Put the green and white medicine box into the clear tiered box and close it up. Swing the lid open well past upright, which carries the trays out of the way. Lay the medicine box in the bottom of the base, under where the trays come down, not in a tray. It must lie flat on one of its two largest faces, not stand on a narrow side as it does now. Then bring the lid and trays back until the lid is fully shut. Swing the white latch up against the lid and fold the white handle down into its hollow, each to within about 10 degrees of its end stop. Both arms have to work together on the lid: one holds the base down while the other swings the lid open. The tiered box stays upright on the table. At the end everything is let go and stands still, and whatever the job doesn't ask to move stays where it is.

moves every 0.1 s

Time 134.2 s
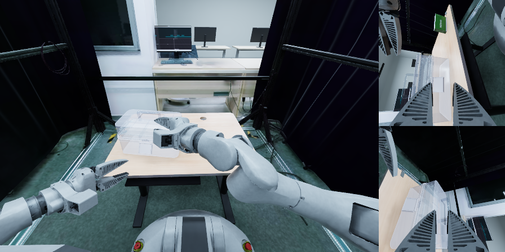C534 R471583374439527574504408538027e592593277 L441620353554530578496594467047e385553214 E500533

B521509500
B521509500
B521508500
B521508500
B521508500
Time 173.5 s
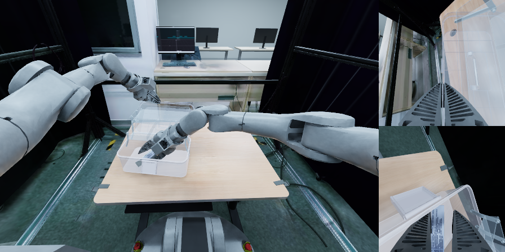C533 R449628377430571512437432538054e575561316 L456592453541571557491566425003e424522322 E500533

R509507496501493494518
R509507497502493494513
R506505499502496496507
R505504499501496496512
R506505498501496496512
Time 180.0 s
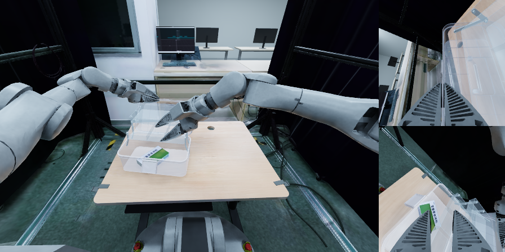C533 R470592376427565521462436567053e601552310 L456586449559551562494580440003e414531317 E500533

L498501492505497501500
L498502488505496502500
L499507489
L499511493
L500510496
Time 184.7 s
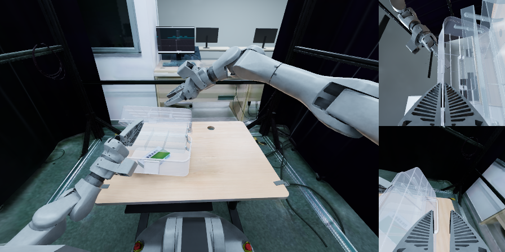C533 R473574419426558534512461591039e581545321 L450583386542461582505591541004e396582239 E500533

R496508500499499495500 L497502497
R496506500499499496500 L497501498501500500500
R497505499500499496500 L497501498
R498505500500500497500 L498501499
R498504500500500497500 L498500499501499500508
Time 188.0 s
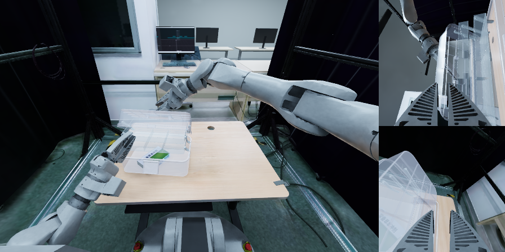C533 R458588423431562538506453588039e566547323 L443591372540463583512593536021e394578230 E500533

R503503483513500499500 L506513484486506489495e496489483
R503504481514501498500 L506512485485507489495
R503505480515501498500 L507512484486507488495
R502505480515500499500 L508512485486507488495
R502506481513500499500e519522485 L507511485485507488495
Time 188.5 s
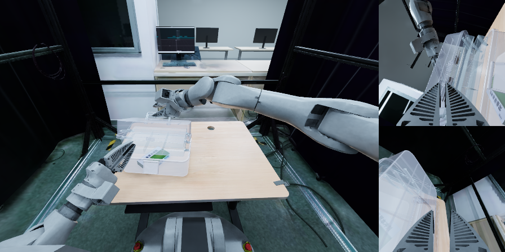C533 R457587414432549554505429570039e582556317 L445597365543477587536593507009e390570223 E500533

R502506482513501499500e515520485 L507511485485507488500
R502506483513501499500 L509514485486506488500
R501508482513501499500 L509514486486505488500
R502507484513501499500 L510516487486504488495
R501508484512500499500 L511518487486504487495
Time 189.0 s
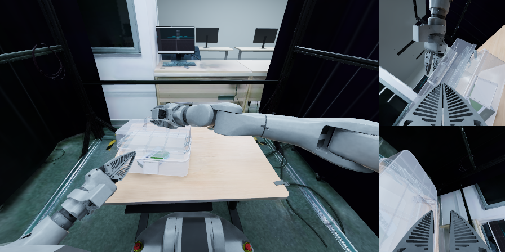C533 R456589405433535565503414550039e588563311 L448604359546489588555581481000e388564220 E500533

R502508487511500499500 L512520487486504486500
R502507489510501499500 L512520487486503487500
R502508492507501499500 L511520488486502487500
R502508494504501500500 L512520488486502487508
R502505493 L511521489486502487500
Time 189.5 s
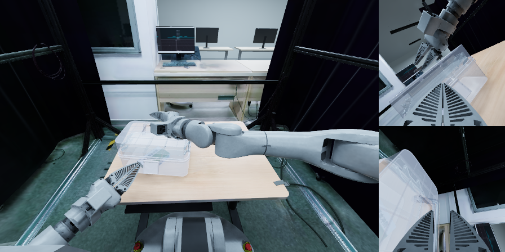C533 R456591401434527570502407538039e591568307 L453614353548500588571558461000e387562220 E500533

R501504491 L511521490486502486500
R502501485 L510522492486501486500
R503499480 L509521494487500486500
R504498477 L509522497488499485500
R505498477 L508522499489498485500
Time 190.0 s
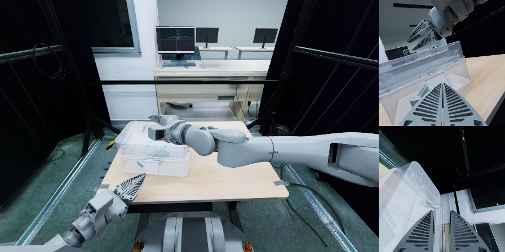C533 R457590392434527570502407538039e593568305 L458625349550508587583527450000e387564222 E500533

R504500486 L503512502494499492500
R505497492499501500495e503504495 L503511502495499493500
R506494493498501500495e504502497 L504514500493498491500e506510498
R505494493 L504514500493498491500
R504498497 L502508500496499494500
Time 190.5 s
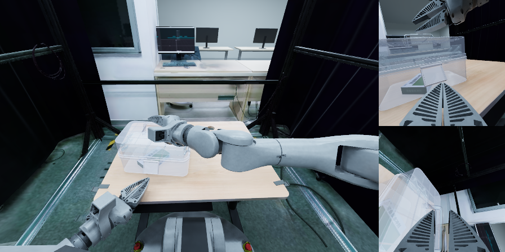C533 R458587387434527570503408539033e594569304 L460631349549510587586509450000e389568222 E500533

R504496499498500500495 L501507501497499495500
R505494500498500500495 L502507501496499495500
R505493501498500500495 L502506500496499495500
R504495500 L503505500497500496500
R503495500 L503505500498500496500
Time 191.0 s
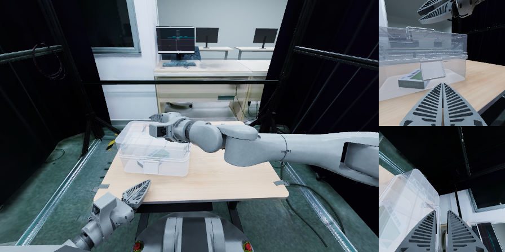C533 R459585387433529569502409541026e596567305 L461634349549512586587499451000e390570222 E500533

R503496500 L501506501497499497500
R504496501498501500500 L501505501497499497500
R504496501 L502504500498499496500
R502497500 L502502499
hold
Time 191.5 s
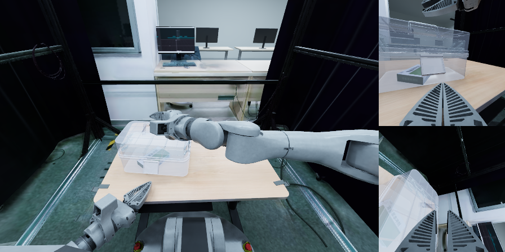C533 R460583387434530569502409542026e596566305 L462637349549513586587494452000e391571222 E500533

hold
hold
hold
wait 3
R501501511498500501500 L501501510
R502503522497500501500 L501501519
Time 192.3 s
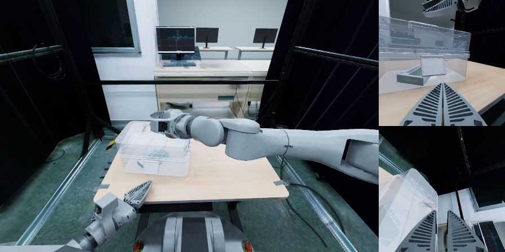C533 R461583389434531568503410544026e596566305 L462636351548512587587493452000e391572223 E500533

R502504526497500500500 L501500524
R501504524497500500500 L502500524
R501504521497500500500 L502500524
R501507519 L501500524
R500509515498500501500 L500496512
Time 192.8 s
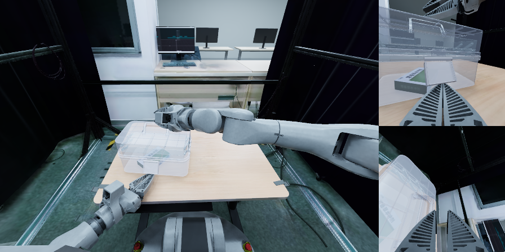C533 R462586400434534567503413548026e594565307 L462636362548512587587493452000e392575229 E500533

R500511512497500501500 L500492500
R500513509 L499489491
R500515508 L499489486
R500515506 L499485485
R500515504 L500481486
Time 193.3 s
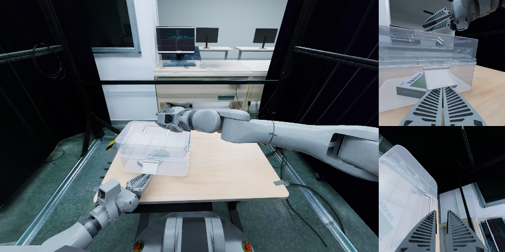C533 R462592405434536566504414550026e593566307 L462629358548512587588494452000e389570226 E500533

R499513502 L500478489
R499512500 L501478491
R499510499 L502479496
R500509499 L503480499e495486494
R500507499 L503488500e498492494
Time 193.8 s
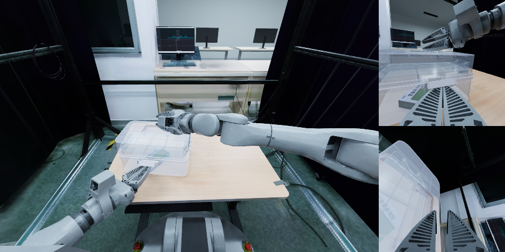C533 R462594406434535566504414550026e592567307 L462618357548512587588494452000e385561224 E500533

R500507498 L503492502
R500506498 L502491506
R500506498 L502491507
R500506498 L501494505
R500507498 L501495506
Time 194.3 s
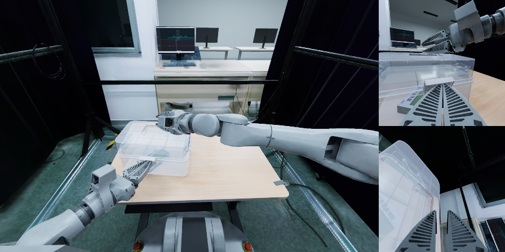C533 R462594406434535566504413550025e592567307 L462614359548512587587493452000e384560224 E500533

R500506498 L501497507
R501506498 L501497507
R501506498 L501498506
R500506498 L501499504
R500505498 L501500503
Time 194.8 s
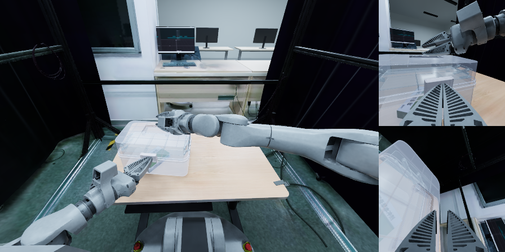C533 R462594406434535566504413550025e592567307 L462613362548512587587493452000e384560226 E500533

R501506498 L501501504
R501506498 L501501505
R500505498 L500501503
R500505498
R501506498
R501506498
R500505498
R500505498
R500505498
R500505498
R501505498
R501505498
R500505498
R500505498
R500505498
R501498498 L496499495499500501514
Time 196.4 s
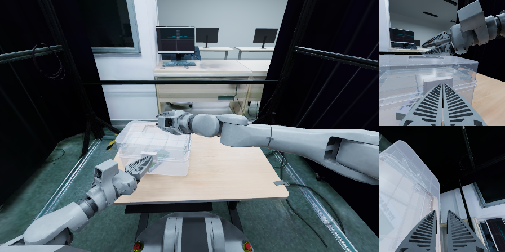C533 R462594406434535566504413550025e592567307 L462613363549512587587494452001e384560226 E500533

R501491497 L493498490499500501509
R503484496 L493498486500500500511
R505476498 L495497485500501500506
R507474499 L495497486500501500512
R507477499 L497498487499500500510
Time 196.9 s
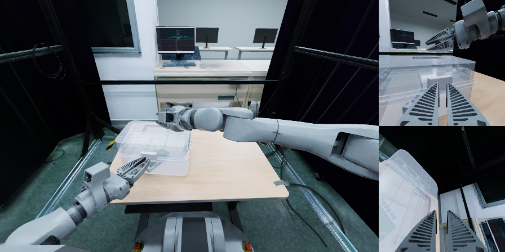C533 R463589403434536565503414551025e594564307 L459611357549512586587494452018e383556222 E500533

R506480499 L497498490499500499506
R503486501 L499499494
R503488501 L499498495500500500509
R503487500 L497497495501500500509
R503486501 L498498495501500500505
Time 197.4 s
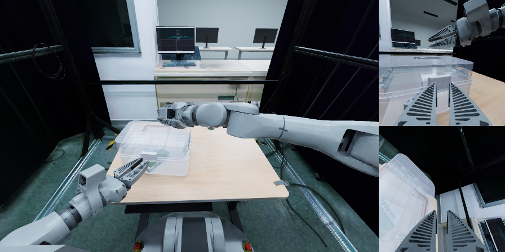C533 R465585402434536566503414551025e596563307 L458610355549512587587493452028e383554220 E500533

R503488501 L498499496
R503489501 L499499496
R503489501 L500498496
R502489501 L500497496
R502489501 L500498496
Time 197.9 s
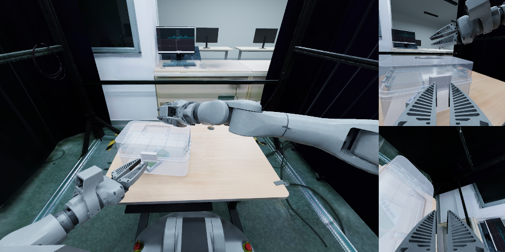C533 R466582401434536566503414551025e597562307 L456610353548512587588493452028e383553219 E500533

R502491502 L501498497
R501492503 L501498499
R501493502 L502498499
R500493502 L502498499
R500493503 L502498499
R500493503
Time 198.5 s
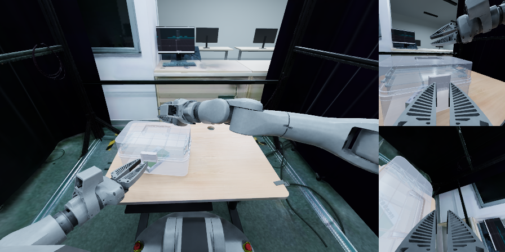C533 R466581401434536566504414551025e597561308 L457610353548512587587493452028e383552218 E500533

R500496502
R500498501
hold
hold
hold
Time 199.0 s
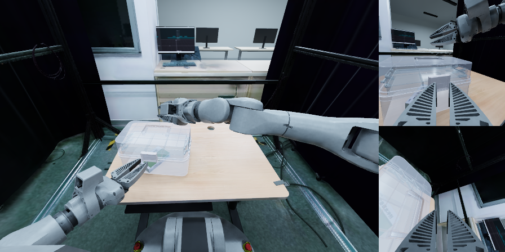C533 R466580401434536566504414550025e597561308 L457610353549512587587494452028e383552218 E500533

hold
hold
hold
hold
hold
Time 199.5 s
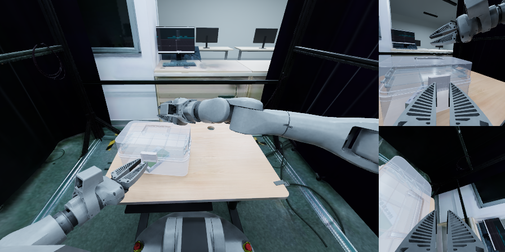C533 R466580401434536566504414550025e597561308 L457610353549512587587494452028e383552218 E500533

hold
hold
hold
hold
hold
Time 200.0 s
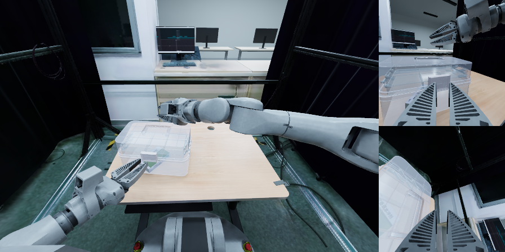C533 R466580401434536566504414550025e597561308 L457610353549512587587494452028e383552218 E500533

done
